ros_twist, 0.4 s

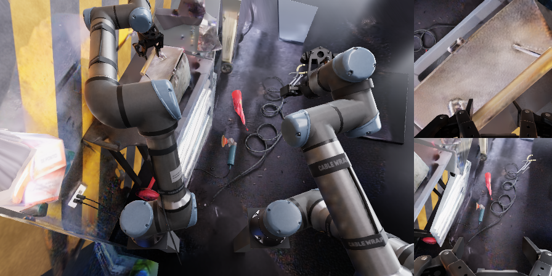R 377 -305 1285, 47 1 -88, 2 -100 0, 88. L 724 269 1148, 0 0 -100, -55 84 0, 58. Camera -149 22 1900, 50 -2 -87, 0 -100 1

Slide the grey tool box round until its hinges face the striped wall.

right_twist: {linear: {x: 0.000, y: 0.000, z: 0.000}, angular: {x: 0.00, y: 0.00, z: 0.00}}
right_gripper: {position: 0.088}
left_twist: {linear: {x: -0.007, y: -0.004, z: -0.003}, angular: {x: 0.01, y: -0.01, z: 0.05}}
left_gripper: {position: 0.013}
